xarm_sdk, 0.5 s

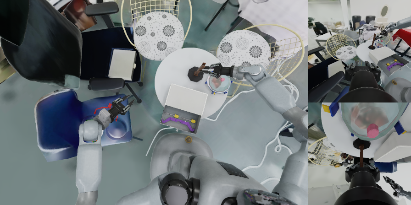R 605 108 122, 5 88 -48, -100 4 -2, 16. L 332 481 200, 70 -42 -57, -51 -86 1, 35. Camera 221 327 1141, 12 2 -99, 20 -98 0
right.set_servo_cartesian([605.1, 107.9, 122.2, -177.6, 61.6, -90.3])
right.set_gripper_position(134)
left.set_servo_cartesian([332.4, 480.9, 199.7, 179.0, -55.0, -29.6])
left.set_gripper_position(294)

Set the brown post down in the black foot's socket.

right.set_servo_cartesian([606.1, 106.3, 108.2, -177.7, 60.9, -89.7])
right.set_gripper_position(0)
left.set_servo_cartesian([332.5, 481.1, 199.7, 178.9, -54.9, -29.5])
left.set_gripper_position(304)
